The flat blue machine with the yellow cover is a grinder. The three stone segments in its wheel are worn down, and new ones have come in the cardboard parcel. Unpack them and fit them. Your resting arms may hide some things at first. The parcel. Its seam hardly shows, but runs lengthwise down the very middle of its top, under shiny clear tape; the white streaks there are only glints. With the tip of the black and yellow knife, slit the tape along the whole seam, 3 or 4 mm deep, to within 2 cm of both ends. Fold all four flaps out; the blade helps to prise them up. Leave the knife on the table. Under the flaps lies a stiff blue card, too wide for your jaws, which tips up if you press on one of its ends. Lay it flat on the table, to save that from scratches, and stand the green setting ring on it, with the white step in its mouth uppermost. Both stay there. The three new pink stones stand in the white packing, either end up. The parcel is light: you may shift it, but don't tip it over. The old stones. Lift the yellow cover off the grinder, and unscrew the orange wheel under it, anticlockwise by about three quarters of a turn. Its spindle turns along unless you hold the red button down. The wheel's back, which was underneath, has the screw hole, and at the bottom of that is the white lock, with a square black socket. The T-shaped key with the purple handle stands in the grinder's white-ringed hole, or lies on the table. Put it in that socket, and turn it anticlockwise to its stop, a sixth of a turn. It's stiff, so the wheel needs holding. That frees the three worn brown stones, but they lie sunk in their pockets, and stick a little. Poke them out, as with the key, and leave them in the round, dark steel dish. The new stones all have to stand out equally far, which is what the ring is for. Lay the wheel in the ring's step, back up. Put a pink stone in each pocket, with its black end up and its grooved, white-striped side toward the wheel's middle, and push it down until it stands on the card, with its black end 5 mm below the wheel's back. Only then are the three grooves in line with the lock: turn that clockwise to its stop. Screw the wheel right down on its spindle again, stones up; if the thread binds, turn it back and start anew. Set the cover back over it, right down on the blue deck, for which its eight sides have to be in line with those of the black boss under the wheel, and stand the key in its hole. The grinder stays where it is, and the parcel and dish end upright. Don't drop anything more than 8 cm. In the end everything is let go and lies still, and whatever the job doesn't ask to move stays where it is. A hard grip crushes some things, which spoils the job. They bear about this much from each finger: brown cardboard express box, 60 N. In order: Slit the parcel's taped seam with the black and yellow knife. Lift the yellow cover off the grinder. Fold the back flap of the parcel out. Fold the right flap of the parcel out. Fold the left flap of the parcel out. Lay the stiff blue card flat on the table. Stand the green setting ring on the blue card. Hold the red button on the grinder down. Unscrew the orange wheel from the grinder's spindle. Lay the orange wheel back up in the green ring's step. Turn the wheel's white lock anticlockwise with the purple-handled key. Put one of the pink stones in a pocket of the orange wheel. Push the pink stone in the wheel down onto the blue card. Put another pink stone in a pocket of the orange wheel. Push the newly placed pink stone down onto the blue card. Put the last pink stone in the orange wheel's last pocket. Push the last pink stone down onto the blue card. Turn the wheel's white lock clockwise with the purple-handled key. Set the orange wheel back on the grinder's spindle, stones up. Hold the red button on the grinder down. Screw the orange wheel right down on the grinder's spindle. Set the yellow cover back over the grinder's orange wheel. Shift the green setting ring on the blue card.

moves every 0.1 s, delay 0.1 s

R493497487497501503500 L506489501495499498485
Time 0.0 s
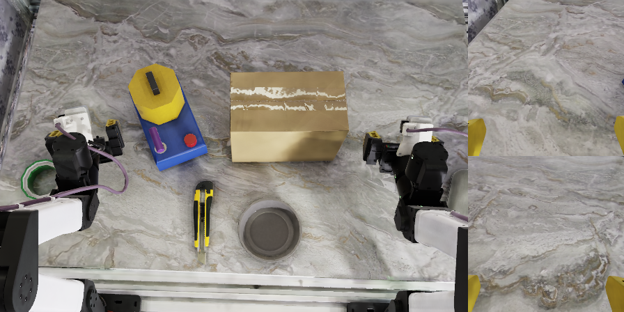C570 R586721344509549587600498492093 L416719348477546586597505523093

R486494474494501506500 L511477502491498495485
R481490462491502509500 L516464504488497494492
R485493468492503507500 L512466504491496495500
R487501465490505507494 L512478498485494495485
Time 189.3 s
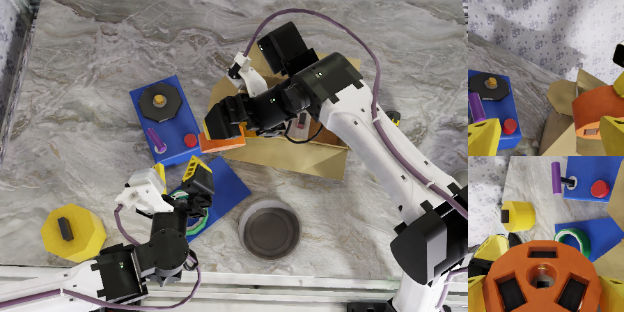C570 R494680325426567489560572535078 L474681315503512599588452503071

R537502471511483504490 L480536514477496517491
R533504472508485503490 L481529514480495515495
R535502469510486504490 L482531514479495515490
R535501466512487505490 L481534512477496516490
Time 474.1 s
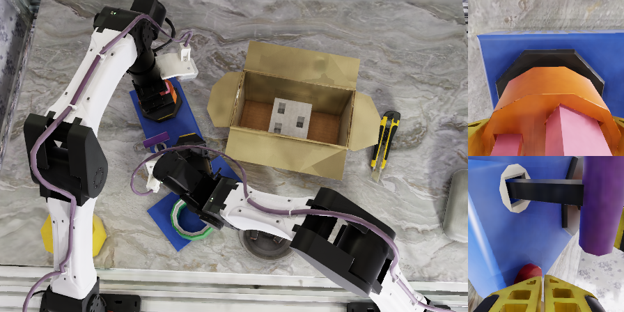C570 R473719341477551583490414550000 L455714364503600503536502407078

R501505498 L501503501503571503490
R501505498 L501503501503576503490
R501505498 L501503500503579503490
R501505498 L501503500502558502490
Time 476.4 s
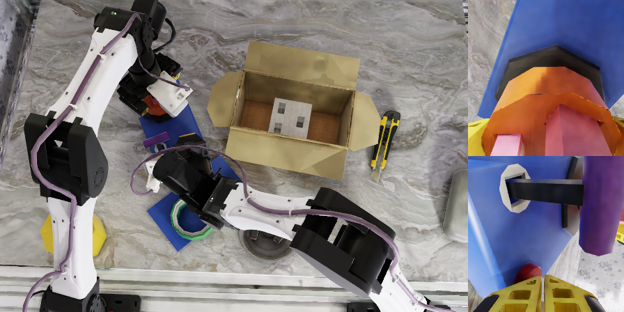C570 R473719341477551583490414550000 L455714364503600503442504418078

R501505498 L501496500497428497490
R501505498 L501496500497423497490
R502505498 L501496501496420497490
R502505498 L501496501496419496490
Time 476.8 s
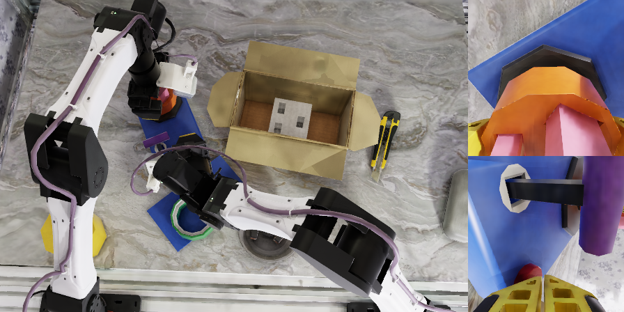C570 R473719341477551583490414550000 L455714364503600503503503400078

R502505498 L501497501497419496490
R501505498 L501497501497418497490
R501505498 L501497501496418497490
R502505498 L501497500496418497490
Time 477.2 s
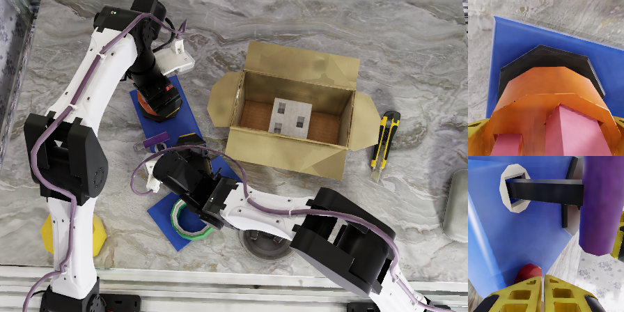C570 R473719341477551583490414550000 L455714364503600502570500429078

R502505498 L500498500496418497490
R502505498 L500498501496418497490
R502505498 L500499501496418497490
R501505498 L500498500497440498490
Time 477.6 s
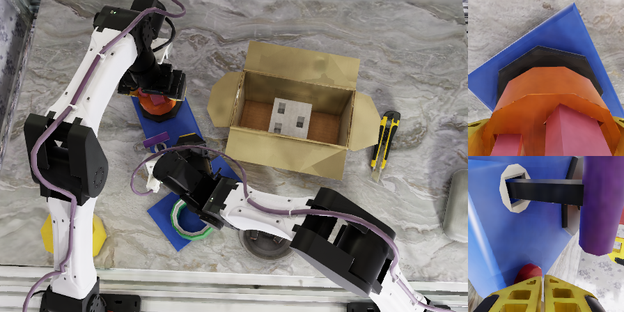C570 R473719341477551583490414550000 L455714363503600502600497497078

R501505498 L499498500498462499490
R502505498 L499498500498480499490
R502505498 L499498500499489500490
R501505498 L499498500499493500490
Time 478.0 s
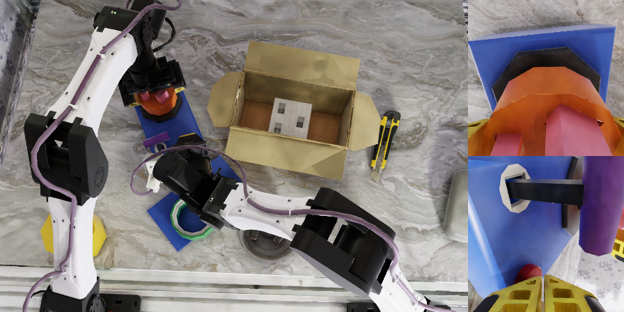C570 R473719341477551583490414550000 L455714363503600502594496534078

R501505498 L499498500499495500490
R502505498 L499498500
R502505498 L500497501
R502505498 L499497501
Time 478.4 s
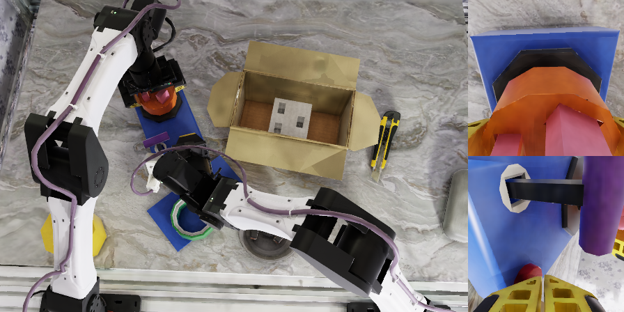C570 R473719341477551583490414550000 L455714363503600502592496539078

R501505498 L499498501
R501505498 L500497501
R502505498 L500498501
R502505498 L499498501
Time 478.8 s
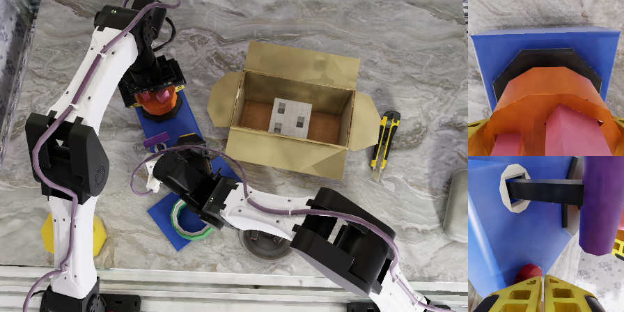C570 R473719341477551583490414550000 L455714363503600501592497540078

R501505498 L500498501500479499490
R501505498 L500498501499458498490
R502505498 L499498501498439498490
R502505498 L499497501498429498490
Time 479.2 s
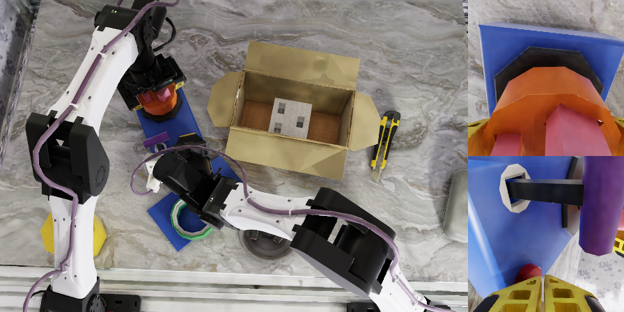C570 R473719341477551583490414550000 L456714363503600501582497558078

R501505498 L499497501498425497490
R501505498 L499496501498422497490
R501505498 L499496501499443498490
R502505498 L500496501500464499490
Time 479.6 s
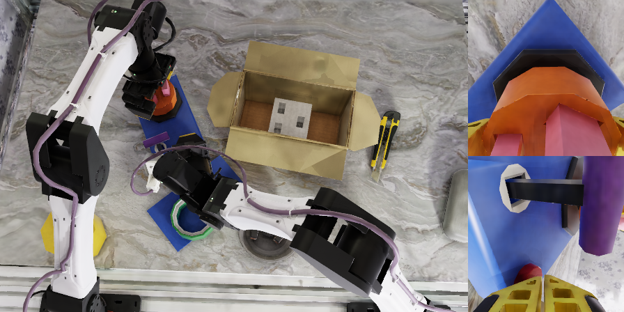C570 R473719341477551583490414550000 L456714364503600501527498596078

R502505498 L500497500500481499490
R502505498 L500497500501490500490
R502505498 L500493500501495500490
R501505498 L500489500501497500490
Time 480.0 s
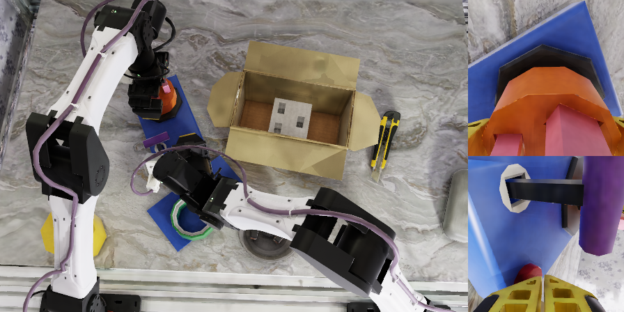C570 R473719341477551583490414550000 L456714364504600501505499600078

R501505498 L500486500
R501505498 L500483500
R502505498 L499486498
R502505498 L498493493
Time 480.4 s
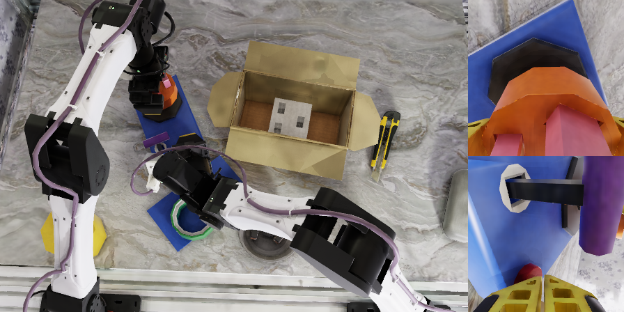C570 R473719341477551583490414550000 L456711366505600505503495600078

R502505498 L497498489495500501490
R501505498 L497499489495500501490
R501505498 L497498490496501501490
R502505498 L497497490496501502490
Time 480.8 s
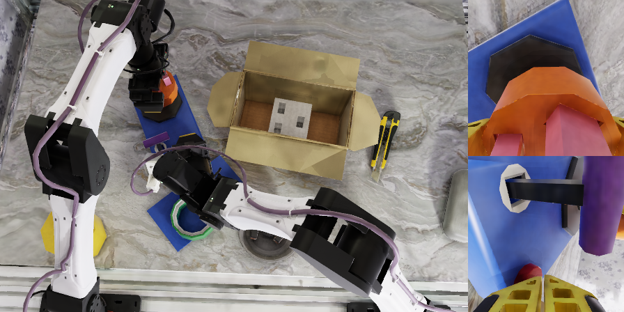C570 R473719341477551583490414550000 L457710366506600505502495600078

R502505498 L497497492497501501490
R501505498 L497497494
R501505498 L498499497
R502505498 L499499498
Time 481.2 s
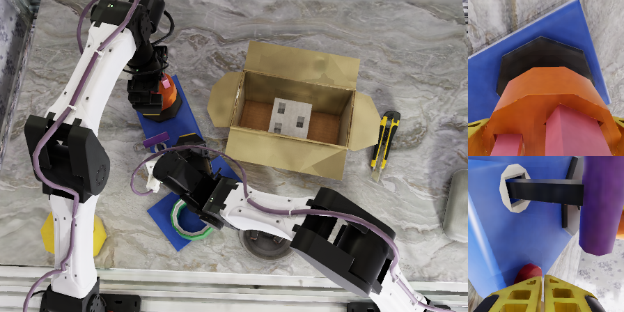C570 R473719341477551583490414550000 L456710364505600502502498600078

R502505498
R502505498
R501505498
R501506498
R502508498
R502508498
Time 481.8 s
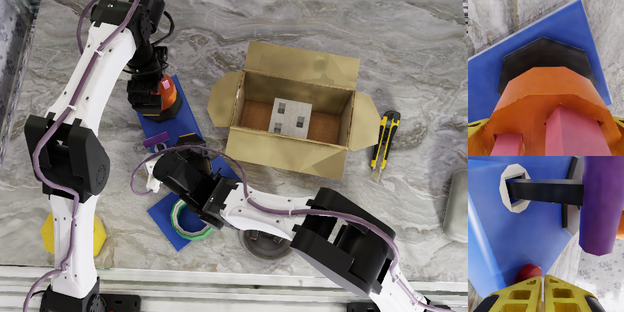C570 R473719341477551583490414550000 L456710364505600502503498600078

R502508498
R501508498499499497500
R501508498499499497500
R502508498499499497500
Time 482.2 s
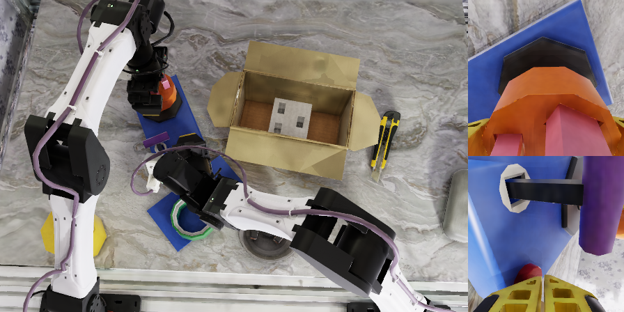C570 R473719341477551583490414550000 L456710364505600501503498600078

R502508498499499497500
R502508498499499497500 L500498500
R502508498498499497500 L500497501
R502508499498499497500 L500497501
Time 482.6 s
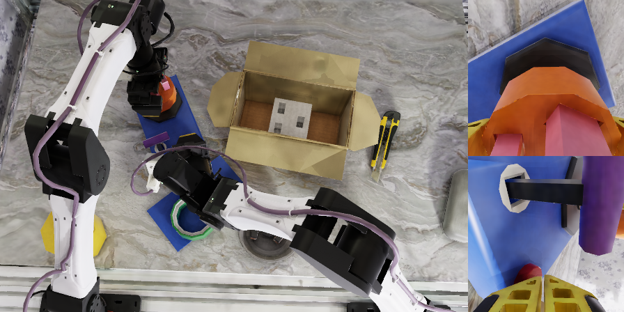C570 R473719341476551583490414550000 L456711364505600501503499600078

R502508499498499497500 L500496502
R502508498498499497500 L500496502
R501508498499499497500 L500496502
R501508498498499497500 L500496502
R502508498498499497500 L500497502
R502508498498499497500 L500498502
R501508498498499497500 L500500503
R502508498498499497500 L500502503
R502508498498499497500 L500503503
R502508498498499497500 L500503503
R501508498498499497500 L500503503
R501508498499499497500 L500503502
R501508498498499497500 L500503502
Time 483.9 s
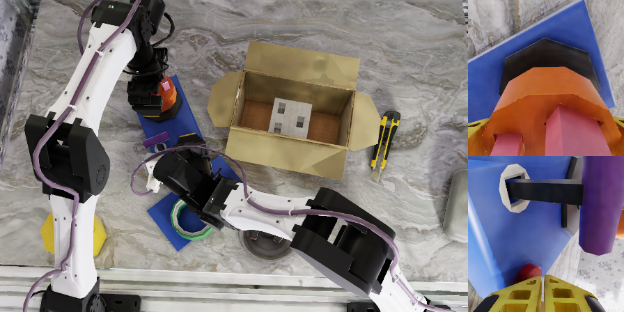C570 R473719341476551583490414550000 L456711364505600501503499600078

R502508498498499497500 L500503502
R502508499498499497500 L500503502
R502508498499499497500 L500503502
R502508498498499497500 L500504501
